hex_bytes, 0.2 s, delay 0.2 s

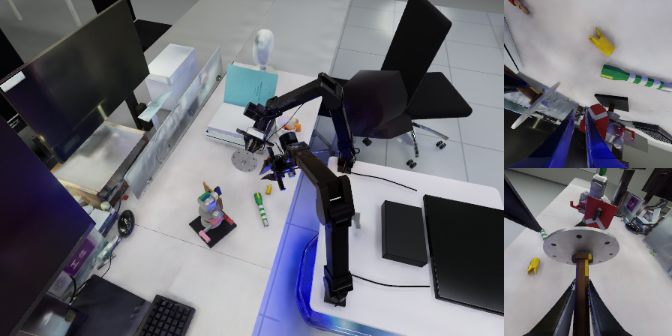R -15 915 795, -40 42 -82, -92 -23 33, 18. L 43 897 669, -62 77 12, 25 35 -90, 16. Camera 1023, 0 79 62, 100 0 0

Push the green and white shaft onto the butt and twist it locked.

800800800800800800FFF7A58C384A7478E95538AE
